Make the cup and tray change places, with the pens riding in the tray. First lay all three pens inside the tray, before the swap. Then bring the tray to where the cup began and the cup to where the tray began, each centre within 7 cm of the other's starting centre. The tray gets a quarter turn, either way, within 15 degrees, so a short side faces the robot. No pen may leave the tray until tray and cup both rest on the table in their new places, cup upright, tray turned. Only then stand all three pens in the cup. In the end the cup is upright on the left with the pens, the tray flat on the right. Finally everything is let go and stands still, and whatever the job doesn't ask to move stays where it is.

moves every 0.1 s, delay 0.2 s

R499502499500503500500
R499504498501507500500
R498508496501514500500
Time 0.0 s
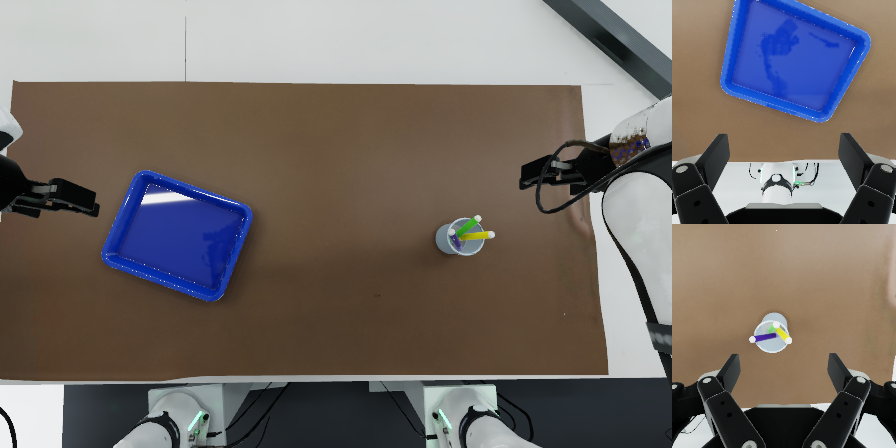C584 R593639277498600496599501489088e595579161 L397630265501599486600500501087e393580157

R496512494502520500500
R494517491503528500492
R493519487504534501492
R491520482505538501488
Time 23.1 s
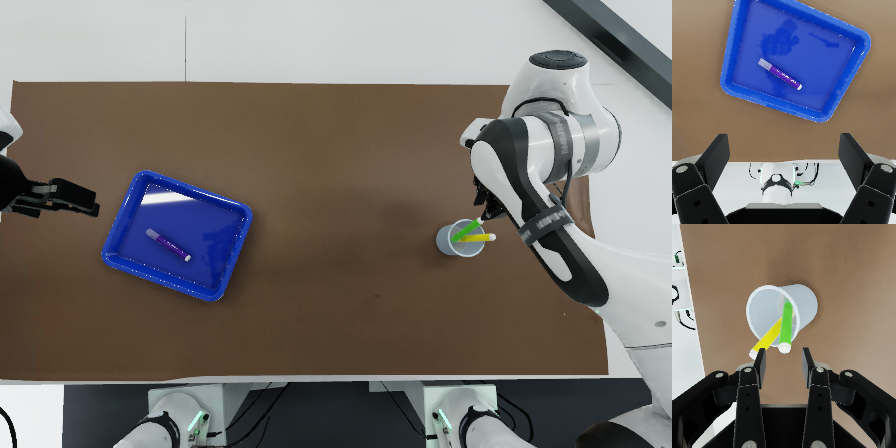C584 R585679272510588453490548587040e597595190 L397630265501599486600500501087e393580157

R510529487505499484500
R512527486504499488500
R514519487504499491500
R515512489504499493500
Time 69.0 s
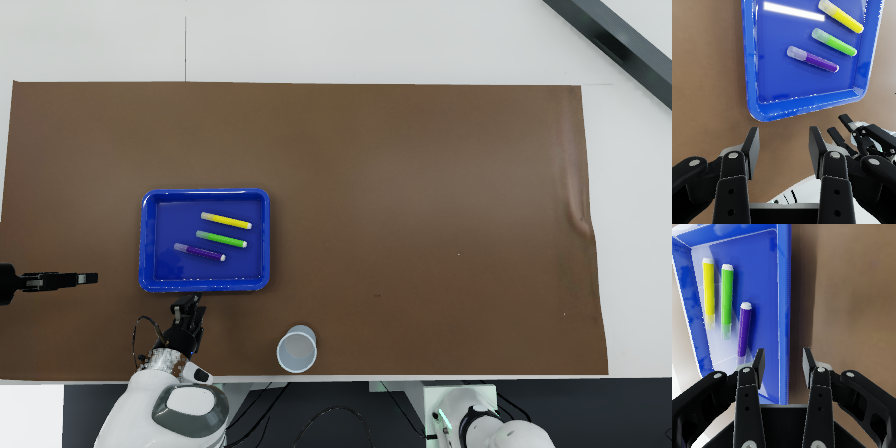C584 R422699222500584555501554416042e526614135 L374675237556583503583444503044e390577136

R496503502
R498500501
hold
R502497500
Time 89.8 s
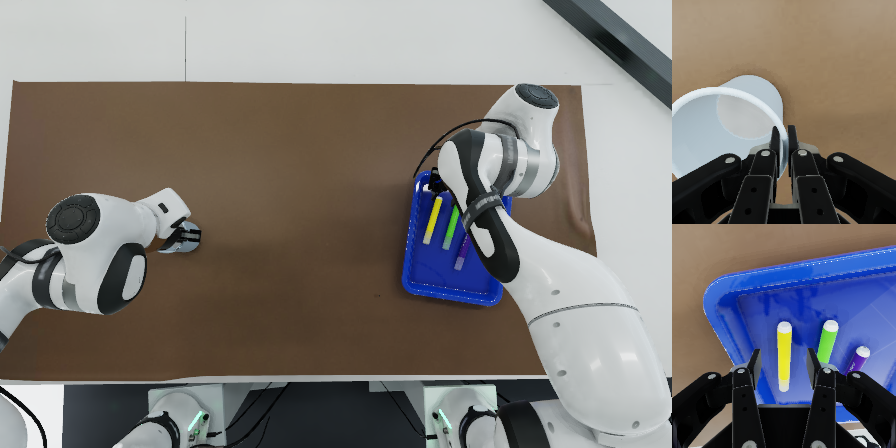C584 R572703283490595470595500469049e577598191 L413698260500600500599500490008e397579154

R500500503 L499503502
R500500502 L499503502
L499503502
L499503502
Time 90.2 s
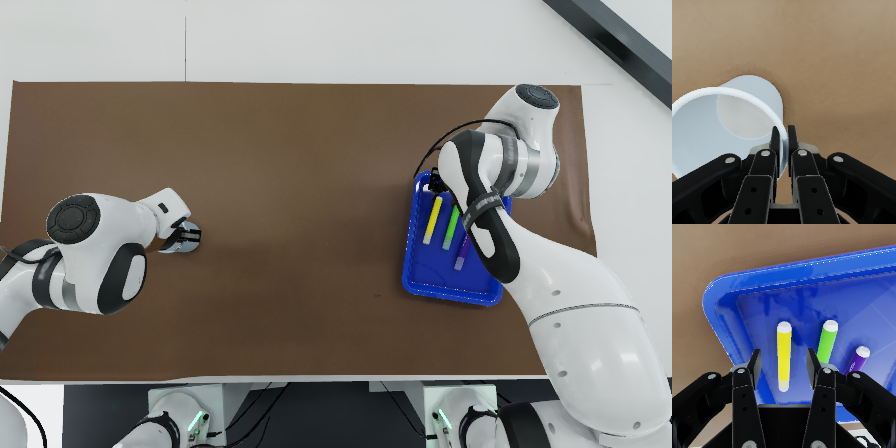C584 R572703283490595470595500469049e577598191 L413698260500600500599500490008e397579154

L499503502
L499503502
R500508500 L499503502500498500533
R500516501 L499503502500498500533
R500521501 L499503502500498500533
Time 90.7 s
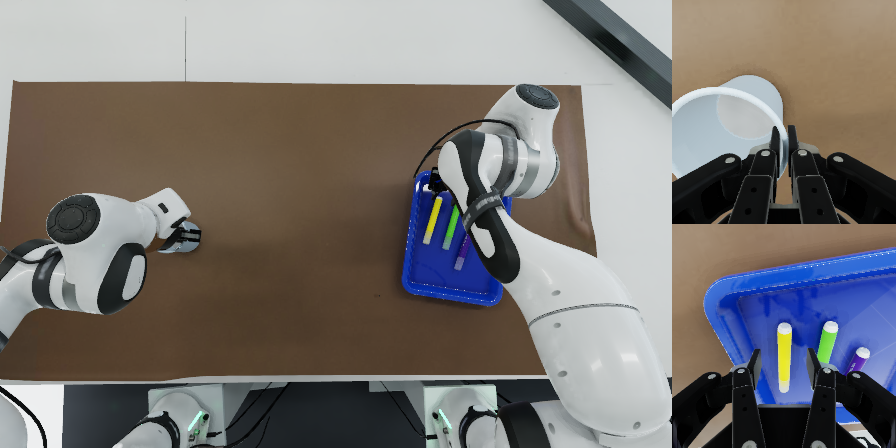C584 R572703283490595470595500469049e577598191 L413698260500600500599500490008e397579154

R500524501 L499501502500498500521
R500523503 L499497502500499500508
R500521504 L499494501
R500519505 L499482501
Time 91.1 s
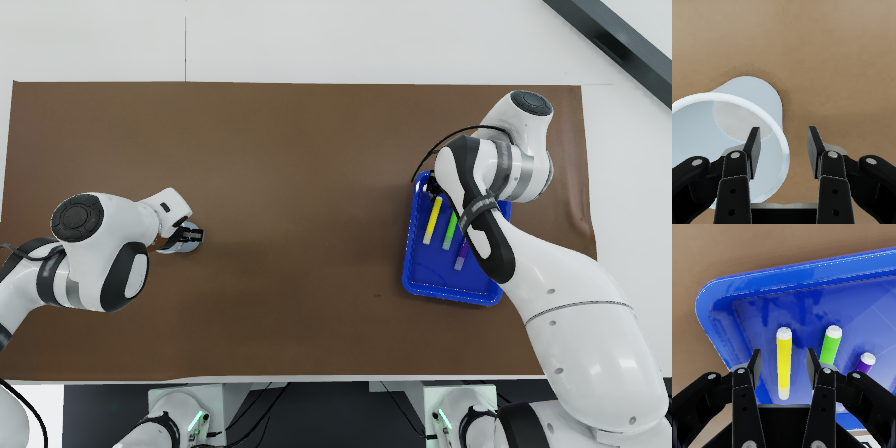C584 R572707282491595471595500469049e576598191 L413701260501600499600499491041e396580156

R500517505 L500471501
R500514506 L499450498
R499511506 L498433494
R499508506 L487427485500500500507
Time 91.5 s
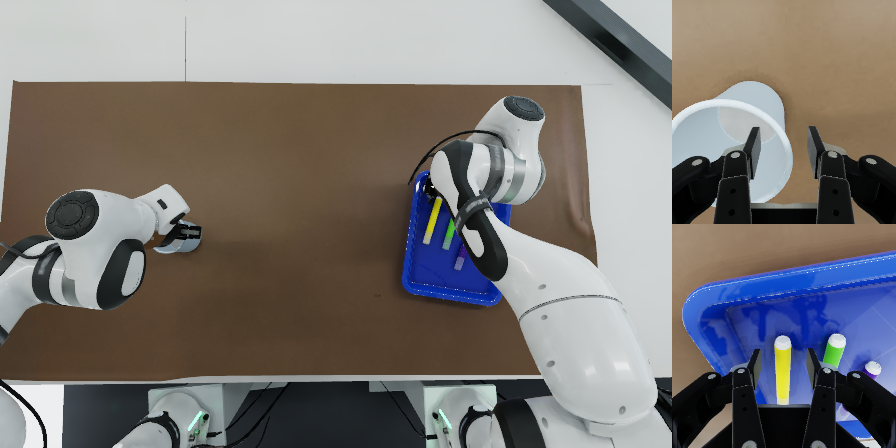C584 R572710282492595471595499469049e576599192 L412698262501600500600499492041e397580155

R499507506 L477429476500501499507
R499506506500500502460 L457439464500502498517
R498506506500500502460 L442449455499503498512
R497505506500500502460 L434456450499503497521
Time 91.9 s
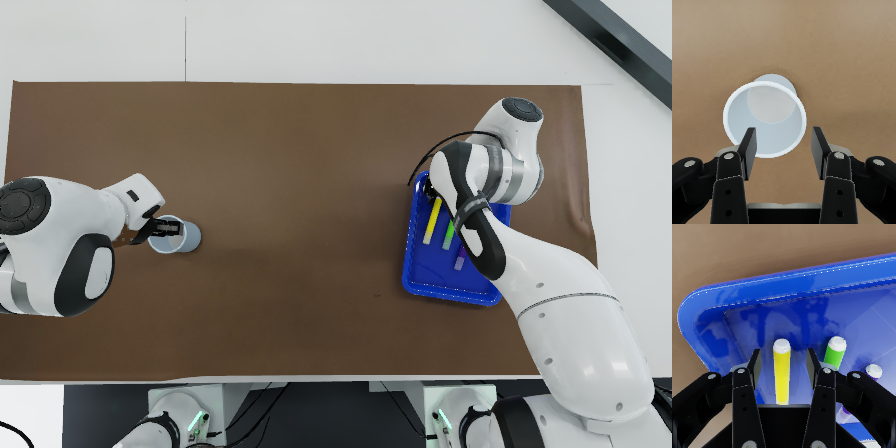C584 R572711282492595470595498468049e576600192 L406680262498600500600502494048e399578147

R498503505500499501467 L433462448500502497511
R501502503500499500481 L441467451500502496517
R501502502500500500484 L449471454500503496508
R501491502500500500484 L460475460500503496513
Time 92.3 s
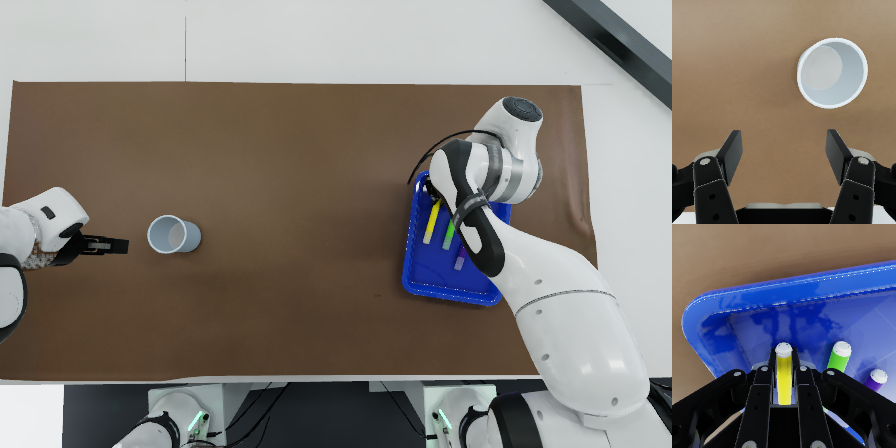C584 R571712283490595471595500469016e576600193 L384666252497600500600503494070e401578135

R501480502500500500484 L467478464501504497506
R497458501 L476483470500504497508
R492438498 L482486474500504498500
R475430494502498499490 L490490478500504498500
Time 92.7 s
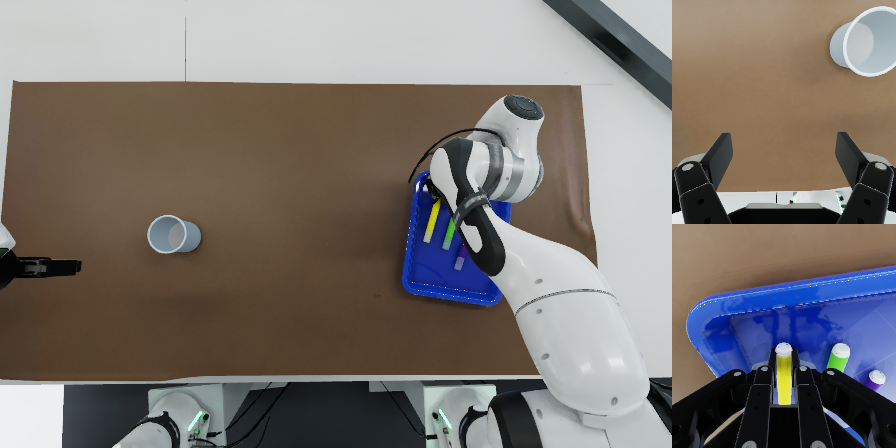C584 R571711284490595471595500469016e576600193 L368659243499600500600501495083e402578128

R460429489504497498490 L494492481500504499500
R440441483509495495490 L499494484500504499500
R425453479513492494490 L502495486500505499500
R416463477518489493490 L504496486499505499500
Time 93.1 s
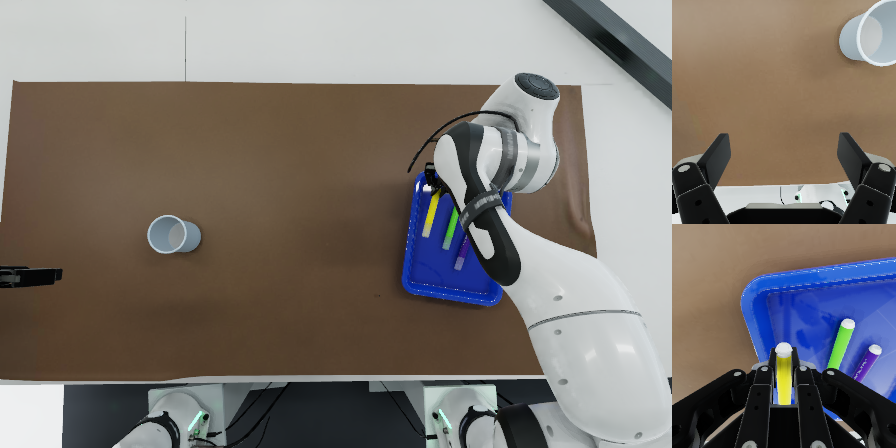C584 R564695286489596474596504472016e576597189 L363657240500600500600500495086e402578126

R414470475522487494490 L505496487499505499500
R416472474525485495490 L505496487499504500500
R419472473526484496490 L505496488500504500500
R421470473528483498490 L504496489500503500500
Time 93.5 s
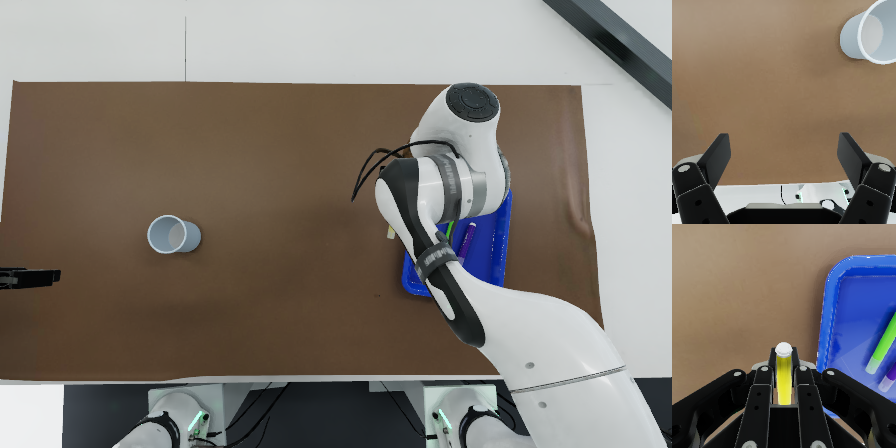C584 R536685285496600491599503485016e571591179 L363657239500600500600500495086e402578126

R421470474529483499490 L503498491
R421469475530482501490 L503500494
R420470475531481502490 L502501498
R419470476531481503490 L502502501
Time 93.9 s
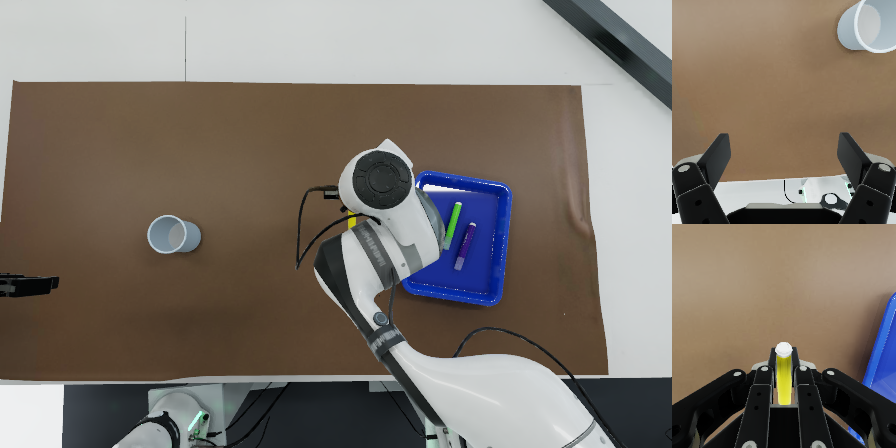C584 R509678282497598520600502504016e569587169 L363655236500600500600500492086e403579124

R418470476531480504490 L502502503
R417469476530481506490 L502501504
R416469478529481507490 L501501504
R415470480527482508490 L501500504
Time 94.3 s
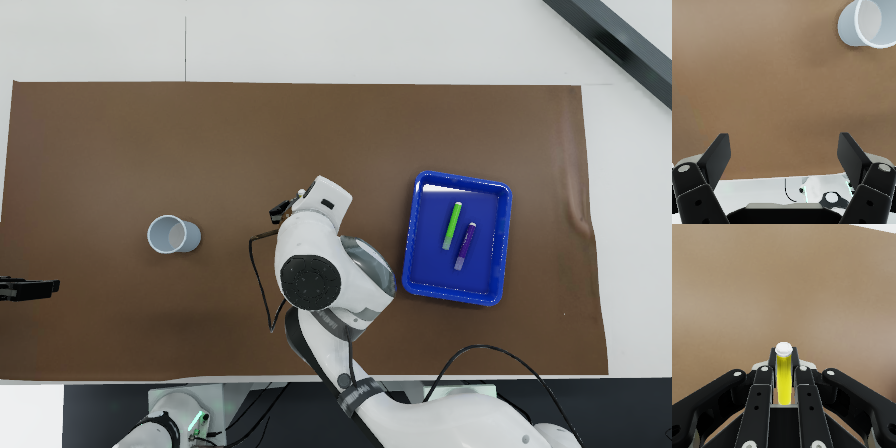C584 R482671279488586549597499525016e566586164 L364655235499600499600501491086e404579122

R413472483526483508490e476512501 L501500504
R410472487524485508490e467518503 L501500504
R406471490523486509490 L500500504
R403473491519489508490 L500500504
